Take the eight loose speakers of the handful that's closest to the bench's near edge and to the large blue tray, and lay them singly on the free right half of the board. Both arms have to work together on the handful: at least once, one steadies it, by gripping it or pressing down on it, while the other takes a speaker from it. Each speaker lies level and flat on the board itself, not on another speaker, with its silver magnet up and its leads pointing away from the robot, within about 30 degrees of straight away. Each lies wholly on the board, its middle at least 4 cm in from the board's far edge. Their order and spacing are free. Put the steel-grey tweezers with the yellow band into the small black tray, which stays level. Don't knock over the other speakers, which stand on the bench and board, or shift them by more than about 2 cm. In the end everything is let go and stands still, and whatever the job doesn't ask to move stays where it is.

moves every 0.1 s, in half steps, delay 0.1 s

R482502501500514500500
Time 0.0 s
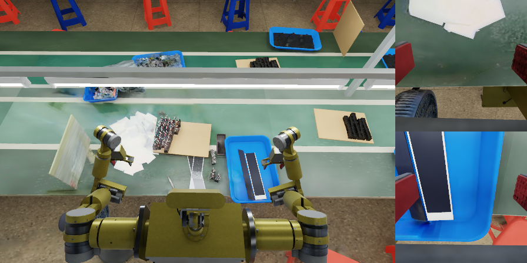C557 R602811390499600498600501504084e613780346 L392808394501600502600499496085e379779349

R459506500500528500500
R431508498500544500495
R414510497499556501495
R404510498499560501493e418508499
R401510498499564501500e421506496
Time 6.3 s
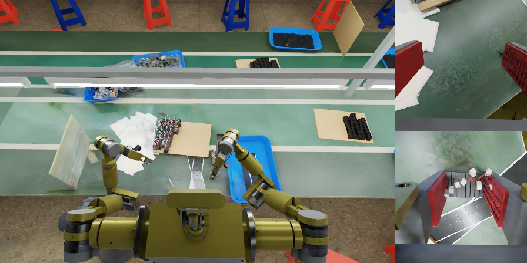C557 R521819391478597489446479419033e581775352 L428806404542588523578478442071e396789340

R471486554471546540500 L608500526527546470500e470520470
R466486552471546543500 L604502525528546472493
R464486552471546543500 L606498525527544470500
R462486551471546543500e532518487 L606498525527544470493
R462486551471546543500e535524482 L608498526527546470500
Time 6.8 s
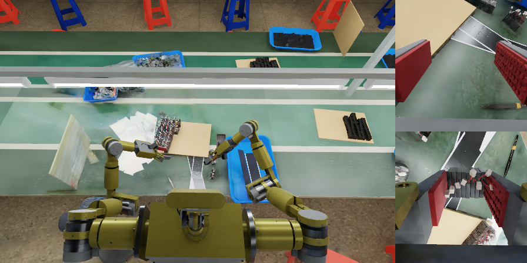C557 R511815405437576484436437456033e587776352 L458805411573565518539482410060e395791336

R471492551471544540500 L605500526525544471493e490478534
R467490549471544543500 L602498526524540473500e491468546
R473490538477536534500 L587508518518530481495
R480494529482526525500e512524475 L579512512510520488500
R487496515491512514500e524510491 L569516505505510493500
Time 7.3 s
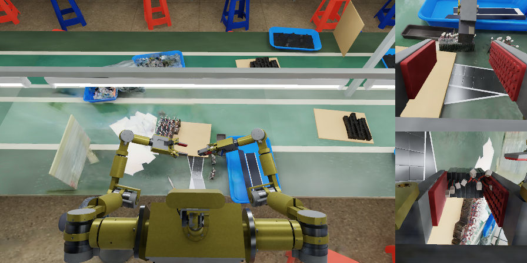C557 R501810418410544500456410498033e590783345 L486806418590543500500499400050e396786344

R501504501 L559520503
L545518499e500498506
L533514497e488498505
Re518500502 L513512496
Re518500502 L504504499
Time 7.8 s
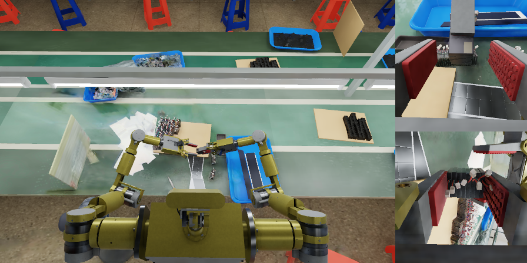C557 R501811418409542501458409499033e592784344 L496810418591542499499500400050e399784346

R503504500
hold
hold
hold
hold
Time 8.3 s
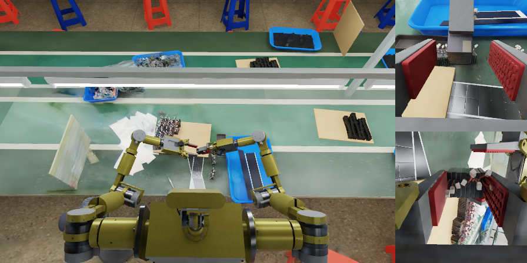C557 R501811418410543501457410499033e594784344 L496810418591542499499500400050e399784346

hold
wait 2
L507504502500500500494
L515508502500500500494
L522512504500500500492
L525514504e495492510
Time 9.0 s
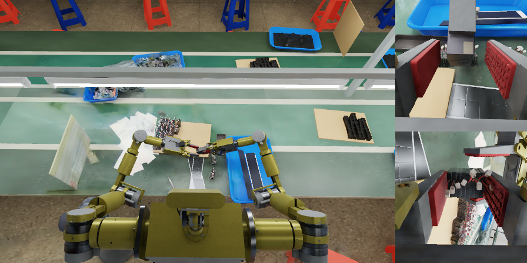C557 R501811418409543501457409499033e594784344 L499812418591542499499499400043e400784346

L521510502e487494509
L513510499
L507504499
hold
hold
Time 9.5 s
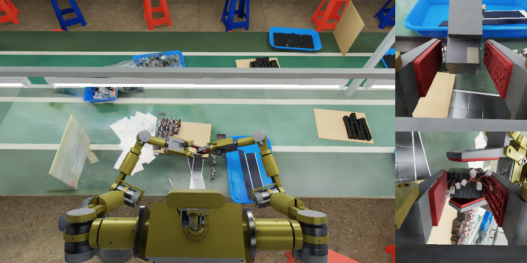C557 R501811418409543501457409499033e594784344 L503813418591542499499499400041e400783348

hold
L500500500501500501490
L500498500500500500490
L500498500500500500487
Re510500499 Le490496504
Re510500499 Le490498504
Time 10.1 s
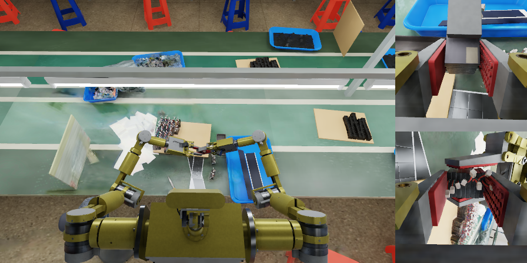C557 R501811418409542501458409499033e595784344 L503813418591542499499500400026e399783348

hold
hold
hold
L500500500500500500494
L500500500500500500493
L500500500500500500494
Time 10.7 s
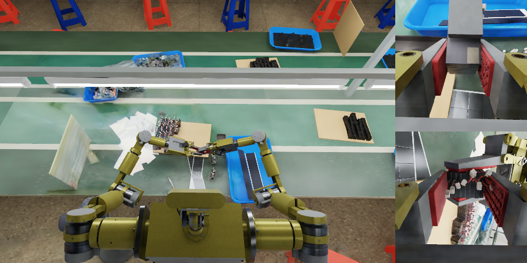C557 R501811418409542501458409499033e595784344 L503814418590543499499500400024e399783348

L500500500500500500495
L500500500500500500495
R500500500500500500515 L500500500500500500505
R500500500500500500515
R499500499500500500512
hold
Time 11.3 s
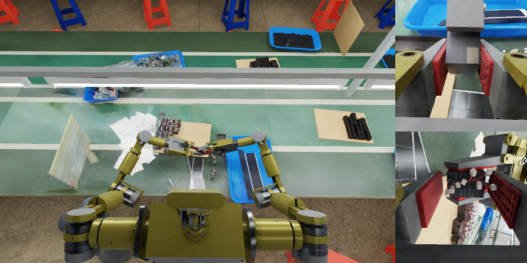C557 R501811418409543501457409499047e596784344 L503814418590543499499500400024e399782348

hold
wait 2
R514494501
R527486500
R544482501507494496500
R552478501514488495500
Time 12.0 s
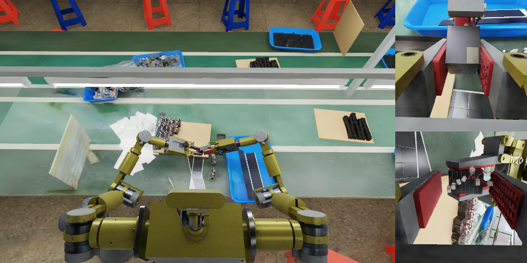C557 R506809418410543499457410497047e598782346 L503814418590543499499500400024e398782349

R543486509527480491500 L495508507501500507500e482486516
R529496511537470488500 L491514514499500514500e480476526
R511508515542464484500 L483522520500502524500
R499516520545464484500 L482526527502502528500
R493518520545464484500 L482526530501500531500
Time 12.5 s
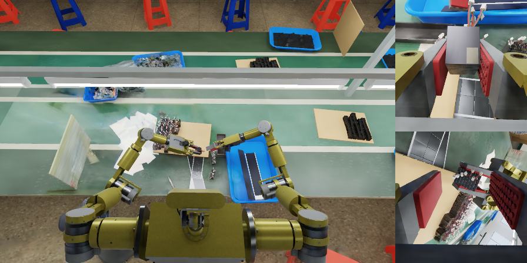C557 R513810421417555492454424455047e602773355 L500818423583556499499500400024e397776354

R492518518543462485500 L483526529501500534500
R491518519545462484500 L485526528501502531500
R492520521545464484500 L486526526502502526500
R491520519545462484496 L492524518502500517500e509460524
R491520519545462484500 L495522510501500510500e502474517
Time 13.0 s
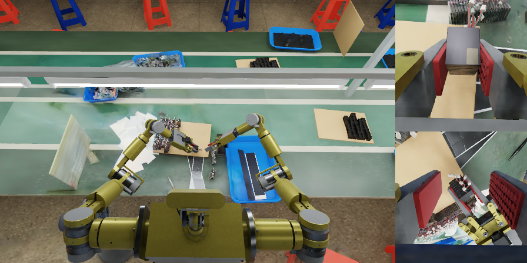C557 R511815426430571491469458415046e598762362 L497825429566575499499500400024e401765363

R488520516543464485500 L494524505
R488524514540466485500 L499522501
R481530509535470487500e494494505 L501518499
R476534503529476490500e496500501 L501516499
R482532501520482492500 L500508500
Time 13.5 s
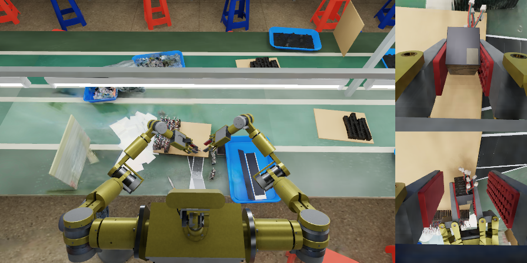C557 R507821429440580498492491401043e594759364 L495830430564576499499500400024e402762364

R485528498514486495500 Le490490507
R492512500507494496500 Le490490507
R497504497 L496502501
hold
hold
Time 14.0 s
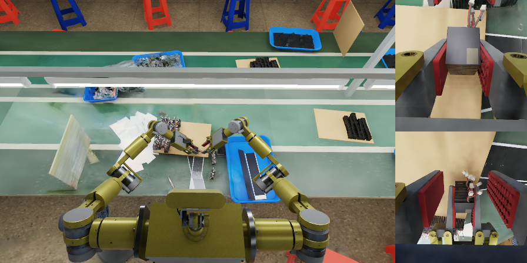C557 R505826429443582501499500400043e593760364 L496831430564576499498500400024e401762365

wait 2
L500502500
hold
L500504500
L500504500
L500504500
L500504500
L500506500e493490507
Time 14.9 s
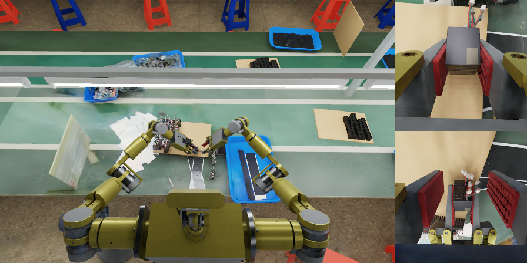C557 R505826429443582501499500400043e593760364 L495832430564577499499500400024e401762365

L500506500e493488507
L496506501
L500504500
L500504500
L500504500
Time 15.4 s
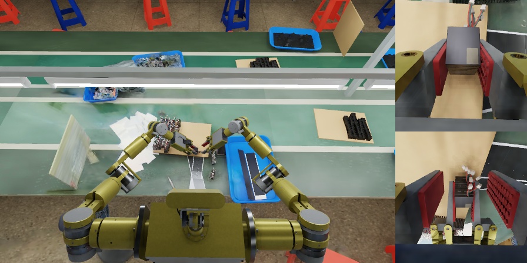C557 R505826429443582501499500400043e593760364 L495833430564576499499500400024e400761365

L500506500
L500506500
L500504500
L500504500e494490505
L500506500e494490505
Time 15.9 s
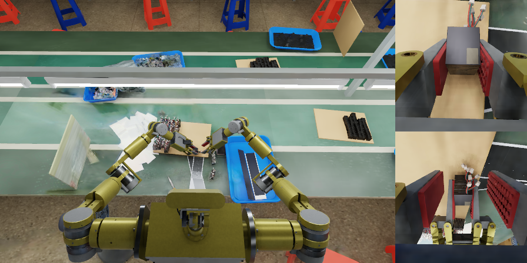C557 R505826429443582501499500400043e593760364 L496834430565576499499500400024e400761365

L496506501
L500504500
L500500500
L500500500
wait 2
L500502500500500500514
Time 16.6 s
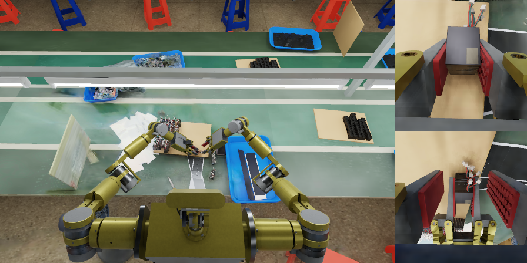C557 R505826429443582501499500400043e593760364 L496835430565576499499500400024e399760366

L500500500500500500511
L500500500500500500509
hold
hold
hold
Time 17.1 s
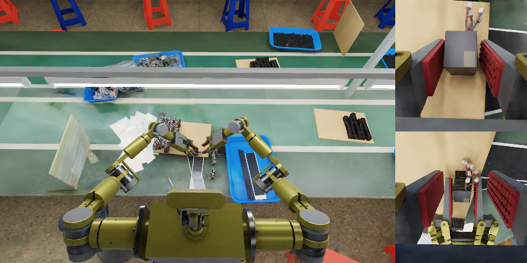C557 R505826429443582501499500400043e593760364 L496835430565576499499500400033e399759366

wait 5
L500486500
L500474500
L496468504
L493464507
L494474505
L499486501
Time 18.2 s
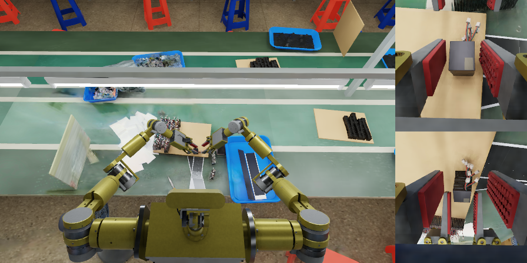C557 R505826429443582501499500400043e593760364 L495828430564576499499500400033e398758367

L500494500
hold
hold
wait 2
R494508503
R489516502
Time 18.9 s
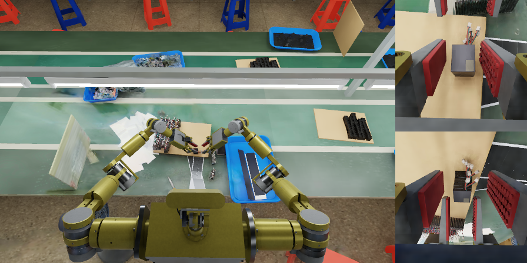C557 R505826429443582501499500400043e593760364 L495827430565576499499500400033e397758367

R483522502500500500495
R479528503500500500495
R479526500500500500494
R482520501e493488507
R487516501e498486507
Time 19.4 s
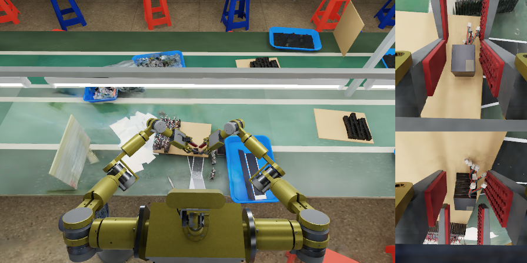C557 R500832430443582501499500400037e589760364 L495827430565576499499500400033e397758367

R494512500
R497506500500500500483
R500502500500500500483
R500500500500498500490
hold
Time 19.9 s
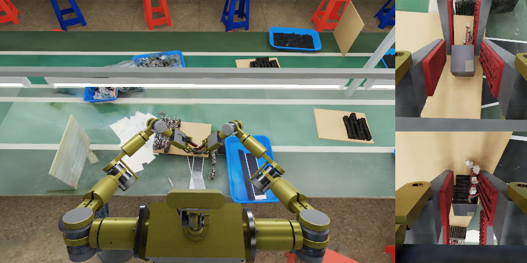C557 R499834430443582501499500400023e588758365 L495827430565576499499500400033e397758367

hold
hold
R500500500500500500506 L500500500500500500486
L499500499501500501486
L500500500500500500490
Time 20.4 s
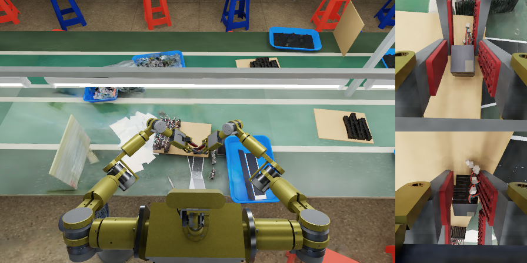C557 R499834430443582501500500400023e588758365 L495827430564576499499500400026e397757367

Le498492504
hold
hold
hold
hold
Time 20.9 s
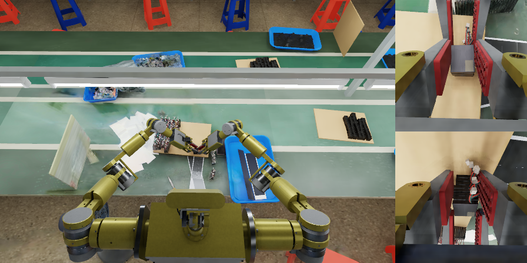C557 R499834430443582501500500400023e588758365 L495827430564576499499500400023e397757367

hold
hold
hold
hold
L494494500500498500500
L487488501
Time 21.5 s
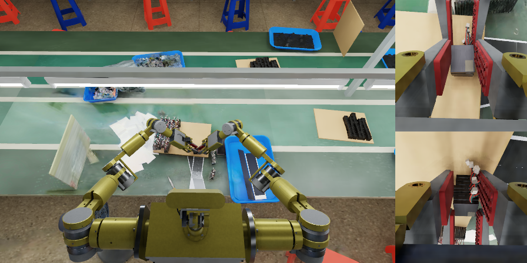C557 R499834430443582501500500400023e588758365 L495826430565576499499500400023e396757367

L477482510501484501500
L468480518499470501500
L473494527500458500500
L483502537501446501500
L493512539501442501507
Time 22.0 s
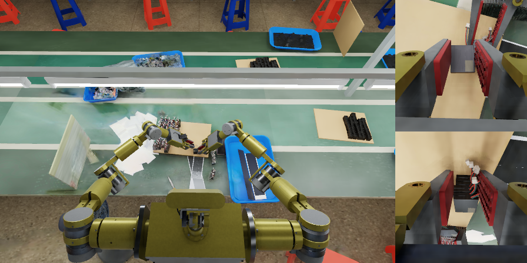C557 R499834430443582501500500400023e588758365 L489823436562577517527499404023e387763364

L499516544503440500500e530560465
L502518544500440500500e557562462
L508516541499440499500
L507514543500440500500
L507516543500440500500
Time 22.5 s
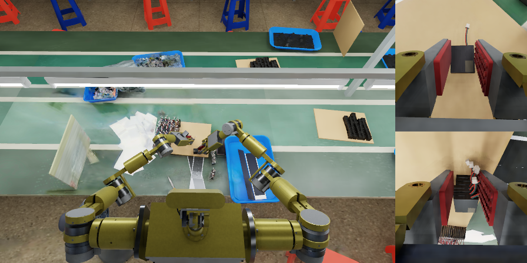C557 R499834430443582501500500400023e588758365 L487826450542577549576500435023e397774356

L507514543500440500500
L508514541501440501500
L508516536501450501500
L509516530500460500500
L503520519500478500500e539462513
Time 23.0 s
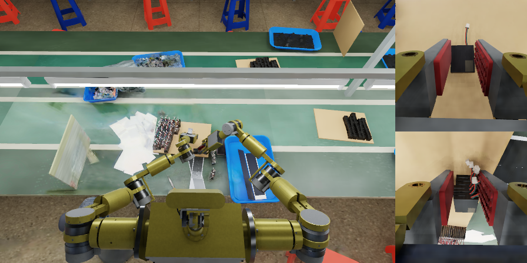C557 R499834430443582501500500400023e588758365 L488831460511577563599500484023e421772354

L505520506501492501500e512480510
L497522503
L500518500
L500508500500500500514
L500502500500500500511
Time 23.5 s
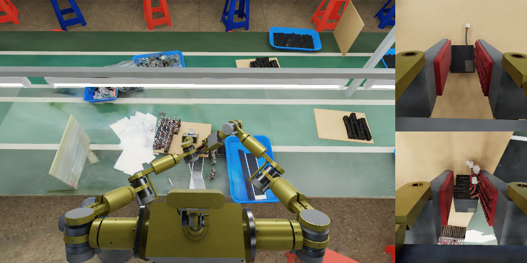C557 R499834430443582501500500400023e588758365 L488835463505576564600500491024e426767355

L500500500500500500509
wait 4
L500496500
L500490500
L500494500
hold
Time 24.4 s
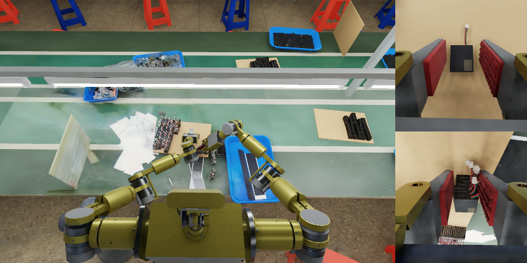C557 R499834430443582501500500400023e588758365 L488835462506577564600500491033e426767356

hold
hold
R500500500500500500514 L499484499500502500506
R500500500500500500514 L500470497500504500506
R500500500500500500511 L503462486499520499509
L507458475499536499507
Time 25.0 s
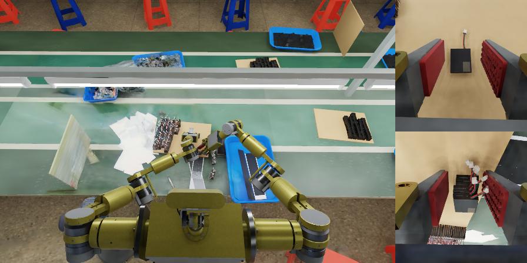C557 R499834430443582501500500400034e588758365 L489830461509577564599500486037e423768356

R510488499 L505468463501548499506
R520474498e534494507 L508474455501558499500
R536462497e551492508 L505488452500562500500
R550456492502498496500 L505492455500564500500
R565460479502494493500 L504498453500564500500
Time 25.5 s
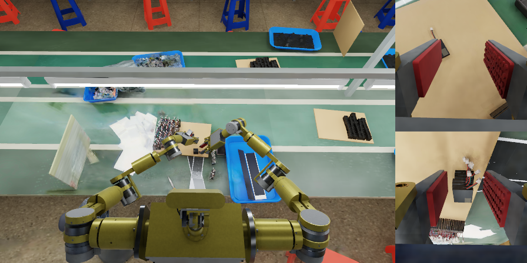C557 R503828429443582500500500400035e595757366 L492824450539577550579500439042e401773357

R575464467502490490500 L502498455500562500500e451482512
R584466461502488487500 L502502455499562499500e472476514
R584468459502488487500 L508500452499562499500
R583468457501488489496 L503500456500560500500
R581470458501488489500 L505502458499558499500
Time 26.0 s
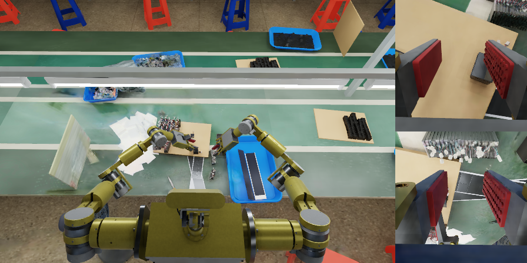C557 R526817418453588495511501401035e612756365 L494825434562577515522501402042e391765363

R565476468502490490495e536500492 L508516471497542500500
R552480474500494492500e524502491 L508530482499526499500
R526490487 L506540489500514500495
R507498499 L506542497499504501495
L504530499500500500494
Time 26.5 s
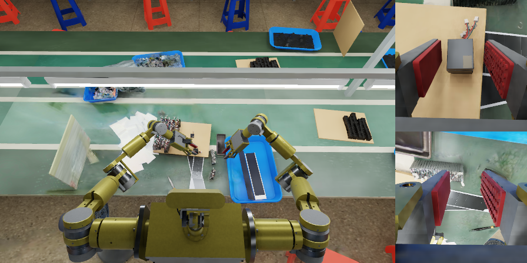C557 R537813412459591493517500401030e619755363 L495833429563577499498500400038e398759366

L501518499
L500508500
hold
hold
hold
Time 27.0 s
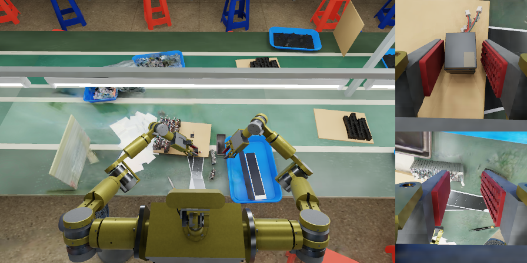C557 R536813412459591493517500401030e619755363 L496835430564577499499500400036e399759366

L500500503500500500491
L500500506500500500491
L498500504500500500485
L499500501500500500493
L500502500500500500495
L500502500500500500495
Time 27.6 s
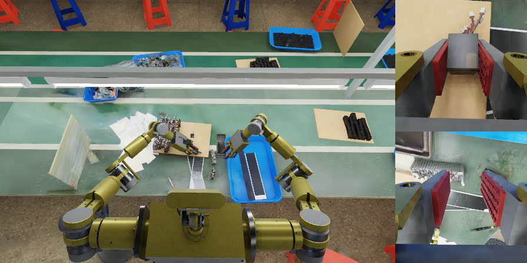C557 R536813412459591493517500401030e619755363 L496835430564577499499500400024e399759366

hold
L500492503500500500506
L498484504500498500500
L494484514500482500500
L488486525500468500500
L477496532500456500500
L475500541500444500500
L475502541501442501500
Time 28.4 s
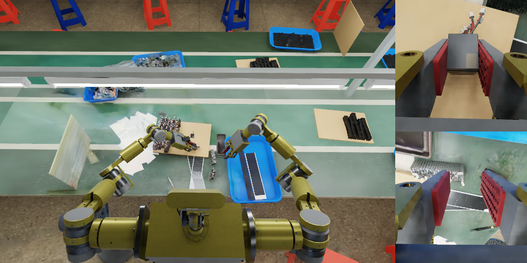C557 R536813412459591493517500401030e619755363 L492831438562577518528499404024e392765363

L475502541501442501500
L475502541503442500500e529554460
L477502543503442500500e553552460
L481502542499440499500
L480500543500442500500
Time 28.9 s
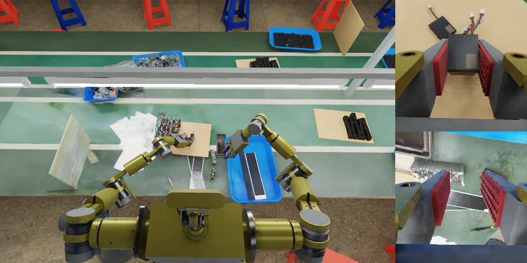C557 R536813412459591493517500401030e619755363 L485831450541577549576500435024e396777354

L480498543500442500500
L478500541500442500500
L484502536500450500500
L490504531500458500500e554462521
L493512520500474500500e525468521
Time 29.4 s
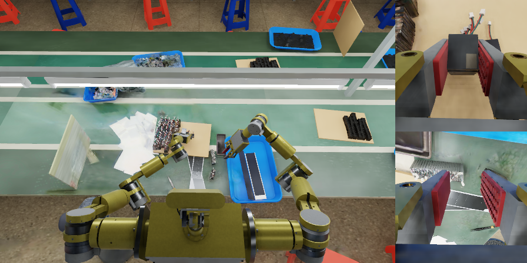C557 R536813412459591493517500401030e619755363 L479832461512577563598499483024e414776352

L497514511501490501500
L497516503
L500514500
L500508500500500500514
L500504500500500500511
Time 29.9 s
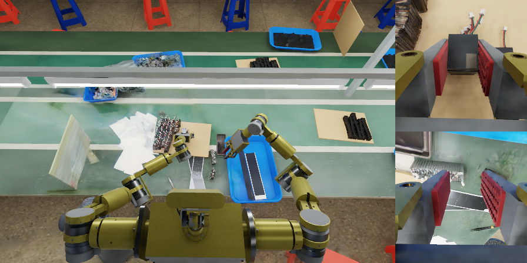C557 R536813412459591493517500401030e619755363 L477835464506577564600500491024e417772355

L500502500500500500509
hold
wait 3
L501494499
L501488499
L500492500e490492509
